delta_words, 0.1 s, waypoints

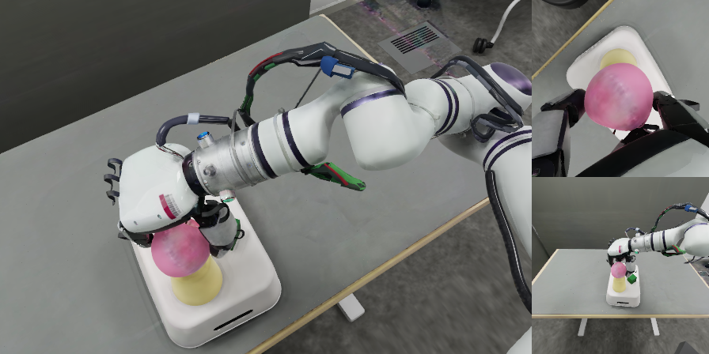R -107 524 227, 0 100 0, -99 0 12, 69, tips 33 24 151, 34 119 157, 9 71 89, -3 72 83, -28 76 80. Camera 751, 0 85 53, 100 0 0

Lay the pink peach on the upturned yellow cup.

R down 8 tipaway 0 close 14t500499500
